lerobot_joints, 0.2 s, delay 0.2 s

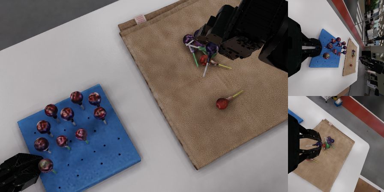R joints -45 -51 54 -105 -133 -9 -79, 522 -274 108, 36 -11 -93, -77 -60 -23, 27. L joints -20 40 -28 -86 10 16 -54, 491 147 27, 28 -73 -62, -94 -34 -3, 0. Camera 236 38 745, 36 -19 -91, -46 -89 0
{"right_j1.pos": -44.6, "right_j2.pos": -51.4, "right_j3.pos": 54.3, "right_j4.pos": -105.5, "right_j5.pos": -132.7, "right_j6.pos": -9.4, "right_j7.pos": -78.9, "right_grip.pos": 28, "left_j1.pos": -19.5, "left_j2.pos": 40.5, "left_j3.pos": -27.6, "left_j4.pos": -86.2, "left_j5.pos": 10.1, "left_j6.pos": 15.8, "left_j7.pos": -53.5, "left_grip.pos": 0}

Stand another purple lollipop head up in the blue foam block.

{"right_j1.pos": -35.6, "right_j2.pos": -50.5, "right_j3.pos": 67.9, "right_j4.pos": -123.4, "right_j5.pos": -97.0, "right_j6.pos": -15.6, "right_j7.pos": -69.5, "right_grip.pos": 0, "left_j1.pos": -19.0, "left_j2.pos": 40.6, "left_j3.pos": -28.3, "left_j4.pos": -85.5, "left_j5.pos": 9.5, "left_j6.pos": 16.6, "left_j7.pos": -53.3, "left_grip.pos": 0}
